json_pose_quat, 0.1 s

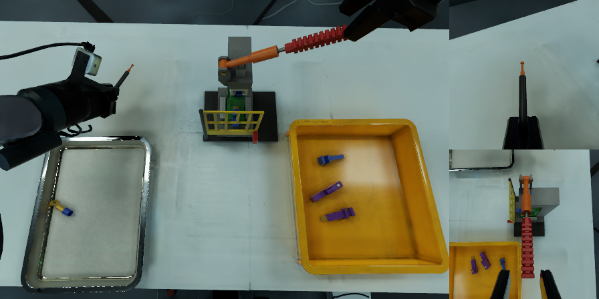R 399 -153 355, -1 41 -91, 100 1 0, 31. L 444 289 83, 65 -33 -68, -44 -90 1, 9. Camera 139 14 612, 29 0 -96, 1 -100 1
{"right": {"position": [0.399, -0.153, 0.355], "rotation": [0.150, -0.690, -0.693, -0.146], "gripper": 0.031}, "left": {"position": [0.444, 0.289, 0.083], "rotation": [0.093, 0.894, -0.206, 0.388], "gripper": 0.009}}

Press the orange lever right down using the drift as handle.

{"right": {"rotation": [0.150, -0.689, -0.694, -0.146], "gripper": 0.032}, "left": {"position": [0.445, 0.290, 0.085], "rotation": [0.092, 0.893, -0.206, 0.390], "gripper": 0.000}}
